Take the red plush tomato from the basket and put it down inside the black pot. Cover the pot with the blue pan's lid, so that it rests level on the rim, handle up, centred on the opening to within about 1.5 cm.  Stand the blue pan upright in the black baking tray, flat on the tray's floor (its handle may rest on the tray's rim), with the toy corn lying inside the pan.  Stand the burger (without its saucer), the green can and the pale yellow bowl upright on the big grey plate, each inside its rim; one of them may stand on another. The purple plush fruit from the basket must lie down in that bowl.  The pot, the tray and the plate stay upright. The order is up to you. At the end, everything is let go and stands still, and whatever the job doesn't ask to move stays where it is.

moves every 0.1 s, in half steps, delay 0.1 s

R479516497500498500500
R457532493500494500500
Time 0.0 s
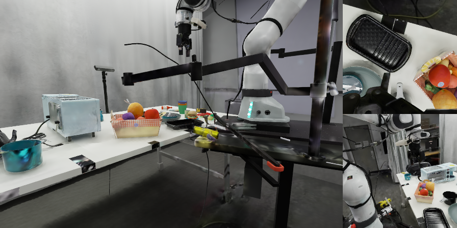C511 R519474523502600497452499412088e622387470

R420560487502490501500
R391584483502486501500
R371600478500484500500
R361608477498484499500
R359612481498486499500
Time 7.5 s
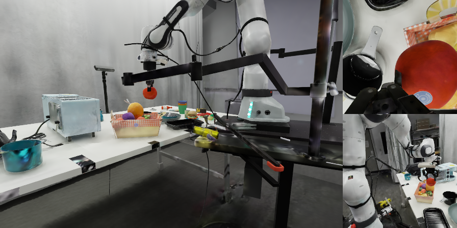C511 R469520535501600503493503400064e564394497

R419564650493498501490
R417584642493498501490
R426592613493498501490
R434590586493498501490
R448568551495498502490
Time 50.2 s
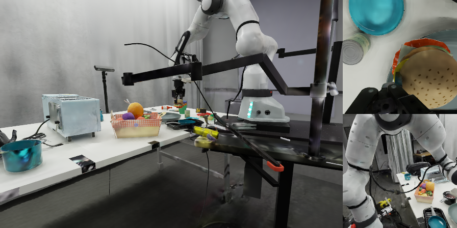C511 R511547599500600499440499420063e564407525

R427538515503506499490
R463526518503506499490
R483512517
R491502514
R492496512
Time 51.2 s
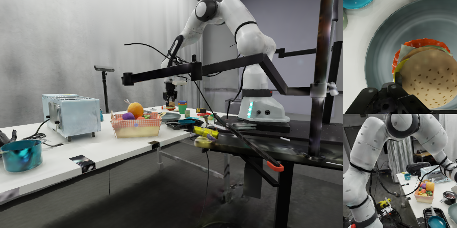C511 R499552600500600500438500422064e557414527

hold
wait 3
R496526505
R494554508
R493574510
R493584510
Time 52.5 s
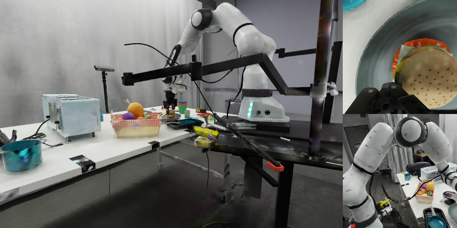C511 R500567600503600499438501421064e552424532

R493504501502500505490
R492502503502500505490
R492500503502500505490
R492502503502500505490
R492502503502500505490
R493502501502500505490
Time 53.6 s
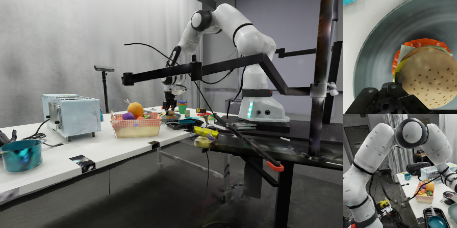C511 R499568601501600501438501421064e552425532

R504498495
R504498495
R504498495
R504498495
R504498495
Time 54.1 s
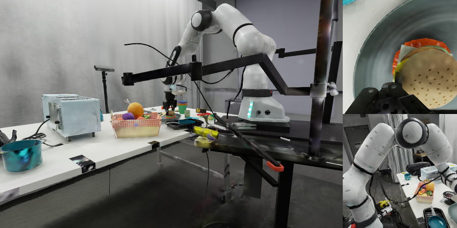C511 R499568601500600500438500422064e552425533

R503498495
R502498496
hold
hold
hold
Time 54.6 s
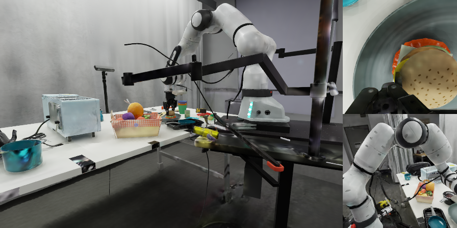C511 R499568600500600500438500421064e552424532

hold
R500498500500500500520
R500498500500500500520
R500498500500500500520
R500498500500500500515
R499496502500500500506
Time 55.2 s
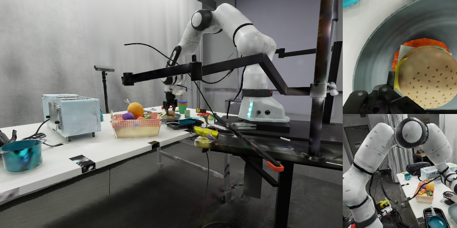C511 R499569600500600500438500421081e552424532

hold
hold
hold
hold
hold
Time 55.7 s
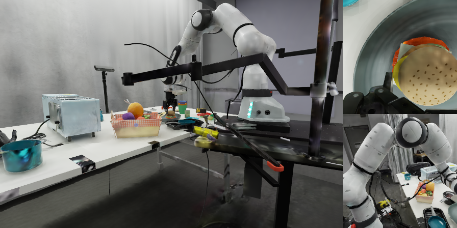C511 R499568600500600500438500421084e553424532

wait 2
R500472500
R500442500
R528406515
R559380530500496500500
R605394553500494500491
R640420569500492500491
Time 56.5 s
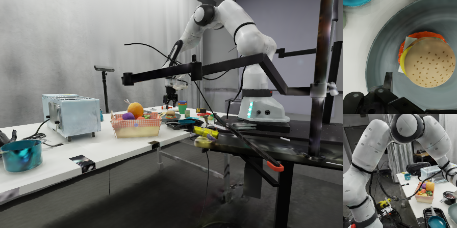C511 R502556603499600500439500421083e557418531

R655450574501490498486
R655472574501490498494
R624484560499490497492
R595488546501492498500
R550492525500494500500
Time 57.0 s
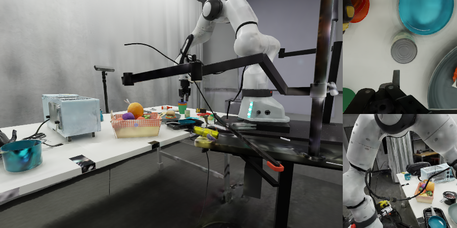C511 R529547617500600500443500418067e569410533

R519494511
hold
R494498499
R494498499
R496498500
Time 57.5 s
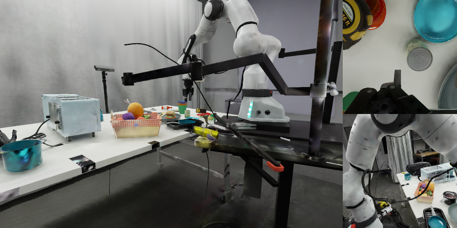C511 R534546620500600500445499416066e572410534

hold
hold
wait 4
R499528506
R497554512
R494586513
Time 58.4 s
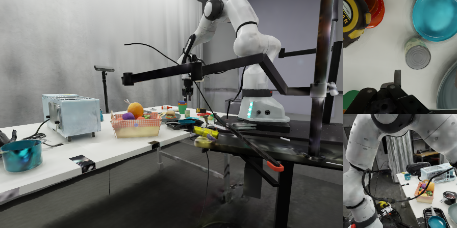C511 R533546619499600499445499416066e571411534

R492612516
R490612522
R488604525
R486580525
R484562526
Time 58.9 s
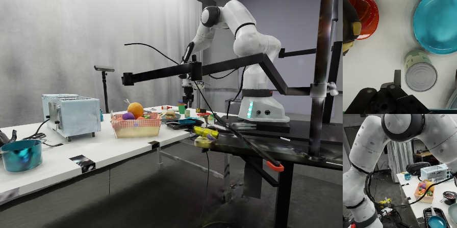C511 R534561618501600498445499417066e568417539

R486544520
R489536515
R490528513
R490522513
R489520515
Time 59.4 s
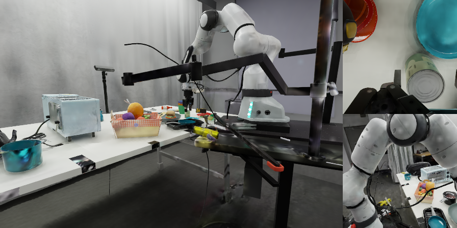C511 R534566618501600498445499417066e567421541

R489518515
R489518515
R489518515
R492516512
R493514510
R497508507
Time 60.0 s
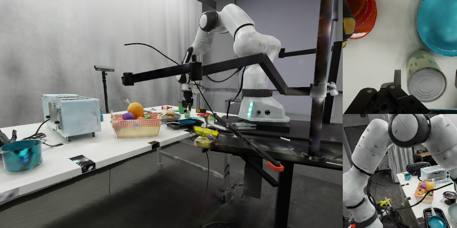C511 R533568619500600500445500416066e567423542

R499502506
R501498503
R502496501
R501496498
R502496496
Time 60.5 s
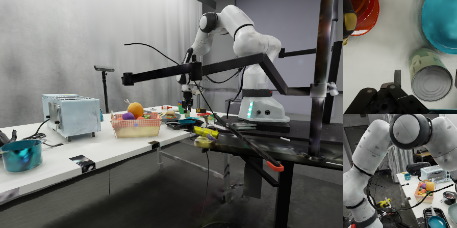C511 R533569620500600500445500416066e567424542

R500496496
R502496496
R502496496
R502496496
R502496496
R502496496499500497460
R502498496499500497460
R502498496499500497460
R502498496499500497460
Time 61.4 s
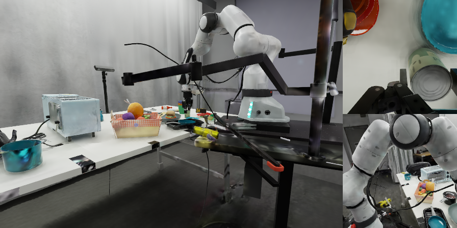C511 R533569620499600500445500416049e567424542

R502498496499500497460
R502498496499500497460
R503498497501500498460
R503498499501500498460
R504498500
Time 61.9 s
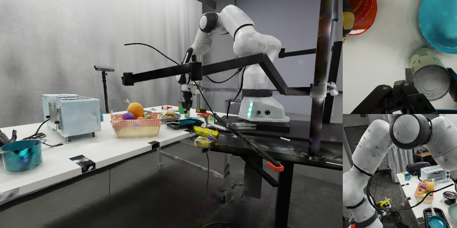C511 R532569620500600500445499416042e567424542

R504498500
R504498500
hold
R503470499
R501442498
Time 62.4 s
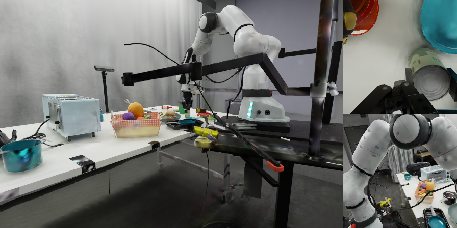C511 R533568620500600500445500416042e567423542

R502392496
R502354496
R492332485
R482324472
R451346444500482500490
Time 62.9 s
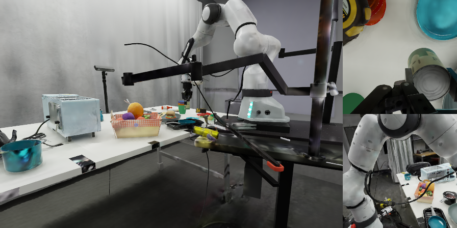C511 R532548621500600500445500416042e569413535

R423372423500462500490
R397412404500450500490
R380444394500442500490
R372476392500436500490
R370498396500430500490
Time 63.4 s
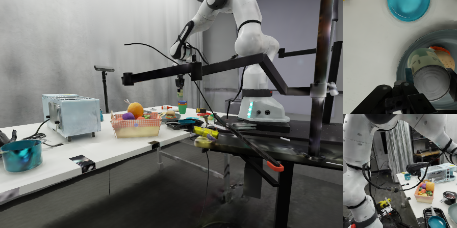C511 R515526607500600500465500406042e571401522

R380538407500426500490
R388572417500426500490
R407610439501430503490
R416640459500436504490
R433638478502448505490
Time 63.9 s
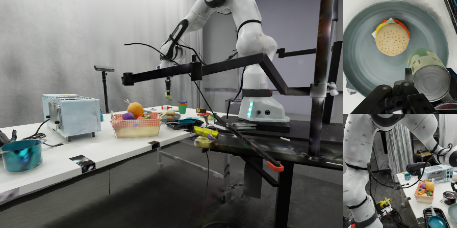C511 R495533587502600499507499400042e565402519

R446622493502458505490
R456580508502472505490
R463542518501482507490
R466518522503490508490
R470506521503494508490
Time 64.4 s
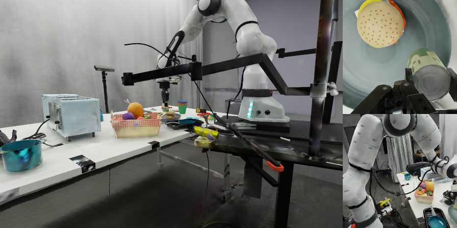C511 R490549582503600499526498403042e558410524

R472506518503494508490
R475510517501494507490
R479512512502496505490
R486512511
R492510507
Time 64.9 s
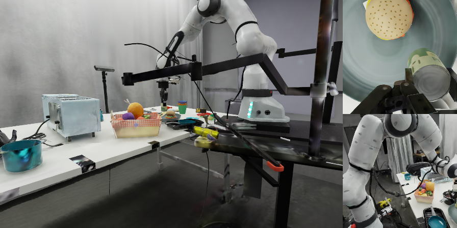C511 R487549584501600500528500404042e558411525

R498504504
hold
hold
R501496498
R502496496
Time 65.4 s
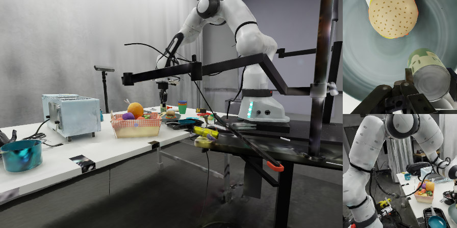C511 R486551585500600500529500404042e557413526

R502496496
R503496497
R503496497
R503496497
R503496497
R499526502
R497554507
R497574507
R496588509
R495582511
R493568515
R495550511
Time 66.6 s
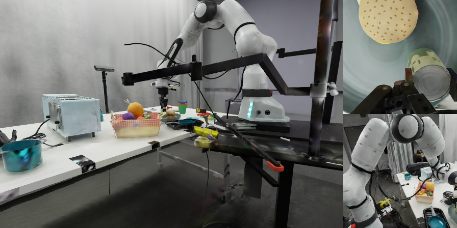C511 R487561584500600499529499404042e555418529

R498536508
R499524506
R498516508
R498512508
R498512508
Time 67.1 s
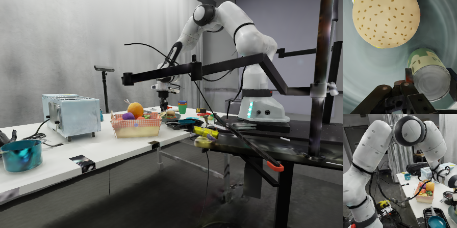C511 R487565584500600499529499404042e553421531

R498512508
R498512508
R498510508
R497508505
R497506503
R497502501
hold
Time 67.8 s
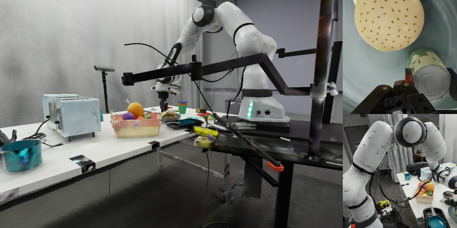C511 R487567585500600500529500404042e553422531

hold
hold
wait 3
R501498498498500499518
R501498498498500499518
R501498498498500499518
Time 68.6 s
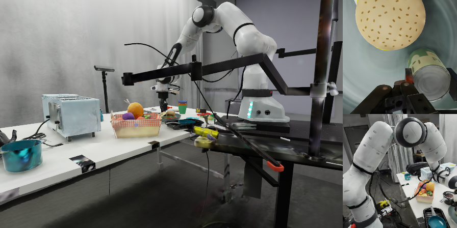C511 R487567586500600500529500404044e552422531

R501498498498500499513
hold
hold
hold
hold
hold
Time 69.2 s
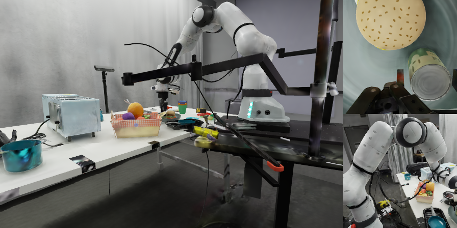C511 R487567586500600500528500404060e552422531

hold
hold
hold
R498470499
R496440500
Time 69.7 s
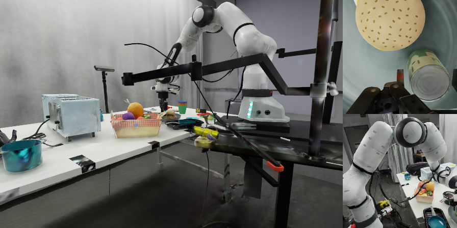C511 R487567586501600500528500404060e553422531

R473420512491518505495
R452412522481536507495
R423430537472556513490
R400458549466568517494
R386484555463576523488
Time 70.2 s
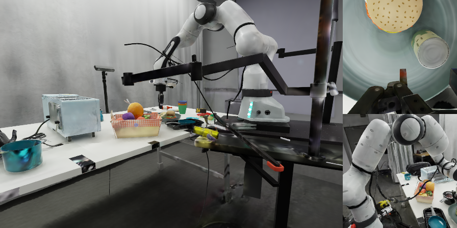C511 R480553589497600492511492401051e555421531

R375508561462578524494
R370522561465576528489
R369524563468574531495
R387520553476562528492
R404516546480552524500
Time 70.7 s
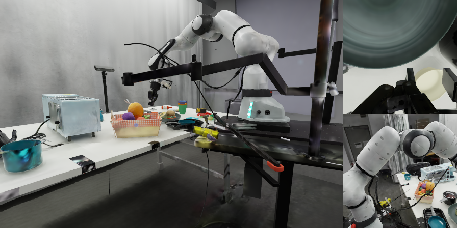C511 R461551599475594478469471409038e553433539

R433512531488534516500
R453510520494522513500
R470508513497512507500
R479508508499508506500
R483508508499506506500
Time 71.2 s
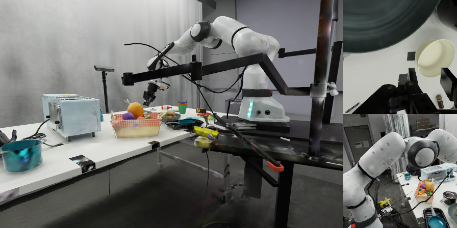C511 R453552603465591477457463418034e552441542

R485508504500506504500
R489508506500504504500
R492508503
R495504502
hold
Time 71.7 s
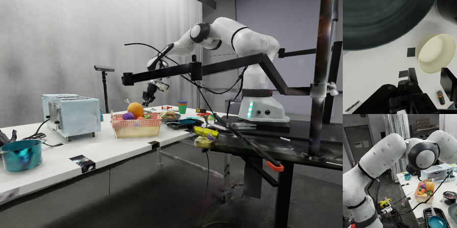C511 R451553603463590477456461419034e551443542

hold
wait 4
R487524494
R473548492
R462576487
R455596483
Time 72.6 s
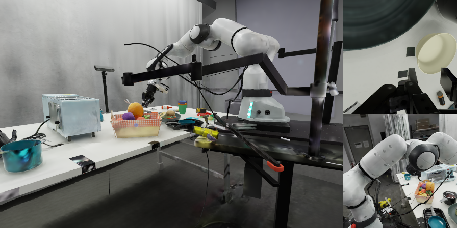C511 R449555602462590477456461419034e550445542

R459594488
R465582495
R473560501
R479542508
R490528507
